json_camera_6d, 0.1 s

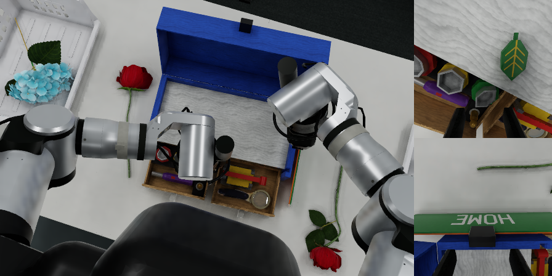R 233 -22 948, 25 25 94, -22 96 -19, 64. L -17 64 986, 0 19 98, 95 -29 6, 46. Camera 1071, 0 -19 -98
{"right": {"position": [0.233, -0.022, 0.948], "rotation": [0.943, 0.162, -0.289, -0.223, 0.956, -0.192], "gripper": 0.064}, "left": {"position": [-0.017, 0.064, 0.986], "rotation": [-0.297, -0.937, 0.184, 0.955, -0.292, 0.058], "gripper": 0.046}}

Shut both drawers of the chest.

{"right": {"position": [0.234, -0.022, 0.948], "rotation": [0.943, 0.161, -0.290, -0.222, 0.956, -0.192], "gripper": 0.064}, "left": {"position": [-0.014, 0.067, 0.984], "rotation": [-0.282, -0.943, 0.177, 0.960, -0.277, 0.048], "gripper": 0.045}}
